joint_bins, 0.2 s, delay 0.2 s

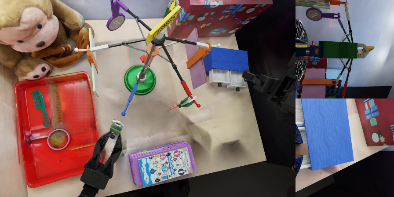R joints -5 -24 -21 -110 -57 77 -34, 476 -435 124, 57 -17 -80, -31 -95 -1, 18. L joints 31 15 -9 -85 23 -57 -32, 311 157 200, 81 -50 30, -53 -85 2, 21. Camera 325 142 731, 16 -19 -97, -15 -97 17

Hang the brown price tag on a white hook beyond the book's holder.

128 127 128 128 127 127 127 0 128 128 128 128 128 128 128 0
